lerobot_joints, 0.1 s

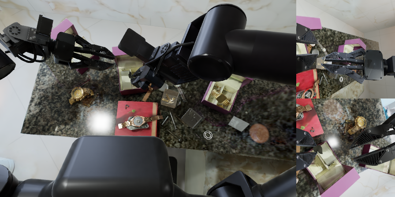R joints 43 -141 -63 -124 -122 43 -4, 357 16 175, 17 47 -87, 94 -34 0, 12. L joints -64 78 -57 -122 59 17 -52, 394 101 216, 5 -89 -45, -99 1 -13, 21. Camera 113 -52 761, 29 4 -96, 9 -100 -1
{"right_j1.pos": 42.6, "right_j2.pos": -141.5, "right_j3.pos": -63.1, "right_j4.pos": -124.4, "right_j5.pos": -121.9, "right_j6.pos": 43.2, "right_j7.pos": -4.3, "right_grip.pos": 11, "left_j1.pos": -64.2, "left_j2.pos": 77.5, "left_j3.pos": -57.3, "left_j4.pos": -121.7, "left_j5.pos": 59.5, "left_j6.pos": 16.6, "left_j7.pos": -52.1, "left_grip.pos": 20}

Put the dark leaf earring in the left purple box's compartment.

{"right_j1.pos": 42.6, "right_j2.pos": -141.5, "right_j3.pos": -63.1, "right_j4.pos": -124.4, "right_j5.pos": -121.9, "right_j6.pos": 43.2, "right_j7.pos": -4.3, "right_grip.pos": 6, "left_j1.pos": -69.9, "left_j2.pos": 68.2, "left_j3.pos": -61.9, "left_j4.pos": -114.1, "left_j5.pos": 56.5, "left_j6.pos": 18.2, "left_j7.pos": -63.1, "left_grip.pos": 21}
